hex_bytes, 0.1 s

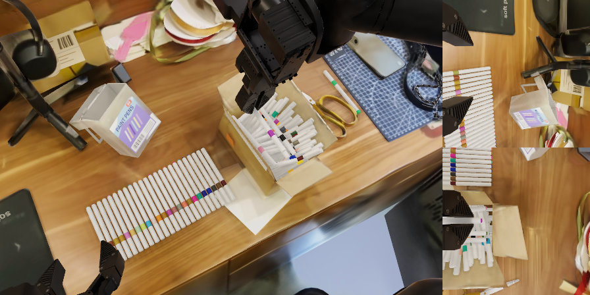R 57 612 392, -9 99 14, 86 1 50, 9. L -223 637 117, -22 64 73, 93 -9 36, 73. Camera 768, 0 90 44, 100 0 0

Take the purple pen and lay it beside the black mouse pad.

8067457BB87F81E800FFF8798CC80D7D87D87BD7DF
